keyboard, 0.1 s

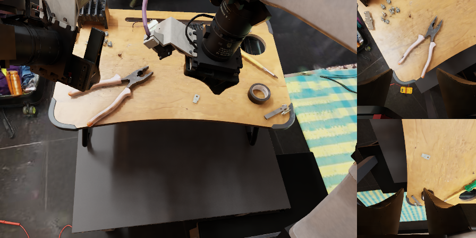R 110 418 298, -20 98 -1, 1 1 100, 38. L -161 399 302, 27 74 62, 91 0 -40, 87. Camera 541, 8 89 45, 100 -9 0

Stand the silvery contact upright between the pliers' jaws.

R> a3 f7 w1 q4 l1 x6 L> d5 f7 w5 i1 e2
